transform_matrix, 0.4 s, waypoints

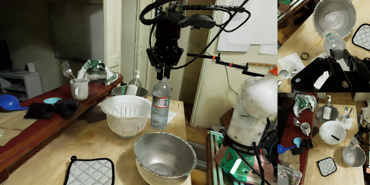R 321 174 366, -2 -3 -100, 55 83 -3, 28. Camera 218 638 477, 35 -87 -35, -92 -40 6
matrix: -0.833 0.553 -0.017 0.321 0.553 0.832 -0.031 0.174 -0.003 -0.035 -0.999 0.366; gripper: 0.028

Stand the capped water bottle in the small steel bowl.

matrix: -0.902 0.431 -0.005 0.274 0.431 0.902 -0.003 0.224 0.003 -0.005 -1.000 0.272; gripper: 0.000
